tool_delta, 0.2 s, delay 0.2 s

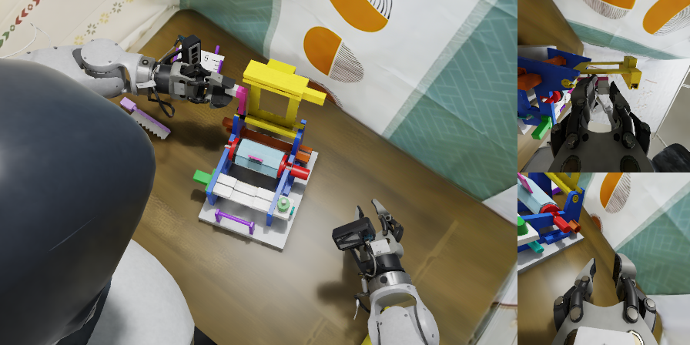R 213 954 268, -13 23 96, 85 -47 23, 31. L -60 892 493, 99 8 -13, 11 -97 24, 20. Camera 1105, 0 94 33, 100 0 0

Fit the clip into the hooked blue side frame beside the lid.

R500500500500500500500 L501499503499500500480
